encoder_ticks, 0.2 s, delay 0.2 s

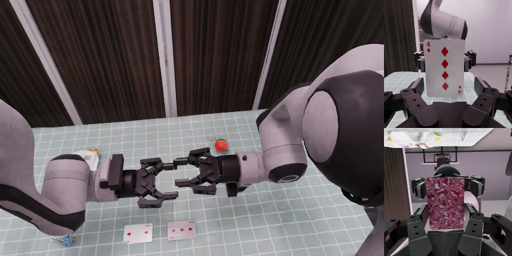R joints -5 15 1 -147 85 87 -27, 379 -16 209, -4 100 2, -100 -4 -1, 54. L joints 23 18 -21 -149 -88 96 121, 372 1 179, 3 -100 0, -100 -3 0, 78. Camera 9 -36 809, 66 -2 -75, -4 -100 -1
1993,2213,2064,380,3010,3043,1746,54,2304,2258,1806,351,1046,3143,3430,78

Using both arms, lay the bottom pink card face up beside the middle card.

1994,2211,2064,375,3012,3045,1744,53,2304,2261,1807,355,1048,3141,3430,78
